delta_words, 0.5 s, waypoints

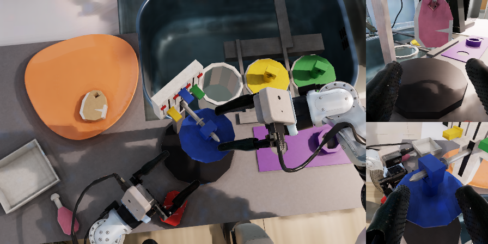R 67 601 151, -93 36 -12, -13 -1 99, 49. L -10 726 101, 74 -4 67, 67 0 -74, 69. Camera 803, 0 97 26, 100 0 0

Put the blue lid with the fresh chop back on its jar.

R left 23 down 12 near 5 tipnear 1 open 1 L right 0 tipaway 0 open 1
